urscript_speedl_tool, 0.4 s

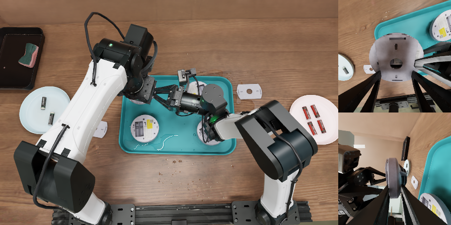R -53 658 291, -97 1 25, 4 99 12, 23. L -100 634 280, -1 99 13, 96 4 -26, 60. Camera 809, -1 94 33, 100 1 0

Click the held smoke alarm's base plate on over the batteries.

speedl(in_tool([-0.003, -0.003, 0.001, 0.00, 0.00, 0.00]), a=5) # right
rq_move(255) # right
speedl(in_tool([-0.003, -0.004, 0.003, 0.02, -0.01, -0.01]), a=5) # left
rq_move(55) # left
